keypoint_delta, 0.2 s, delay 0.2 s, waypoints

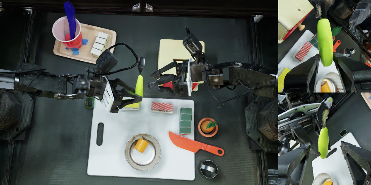R 37 689 213, -96 28 2, 22 69 69, 47. L -6 727 179, 90 44 3, 34 -63 -69, 21. Camera 924, 0 97 25, 100 0 0

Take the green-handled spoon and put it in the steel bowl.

R466515495501502503499499494 L500501500493511514507485486
